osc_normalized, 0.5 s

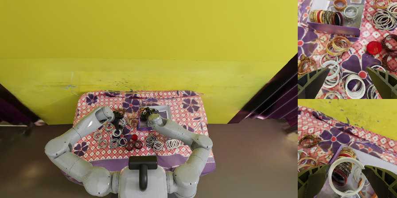R 538 -20 145, 69 27 -67, 44 -89 9, 63. L 447 173 140, 16 -38 -91, -97 -25 -7, 69. Camera -99 -5 1279, 56 -2 -83, -1 -100 3

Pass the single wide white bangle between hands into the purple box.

[0.284, -0.638, -0.096, 0.094, 0.174, -0.751, 0.44, -0.524, 0.072, -0.348, 0.286, 0.131, -0.354, -0.87]
